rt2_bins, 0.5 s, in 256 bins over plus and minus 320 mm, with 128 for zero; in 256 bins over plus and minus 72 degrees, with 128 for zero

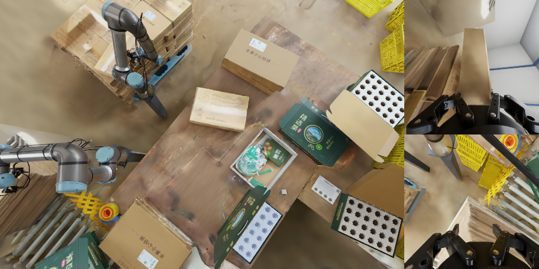R -369 -596 471, -11 -7 -99, 22 -98 5, 87. L -321 581 125, -91 -27 -30, -32 5 95, 66. Camera 689 -138 1547, -5 16 -99, 95 30 0

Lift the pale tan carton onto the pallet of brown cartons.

0 128 128 128 128 128 128 2 133 127 107 131 147 128 172
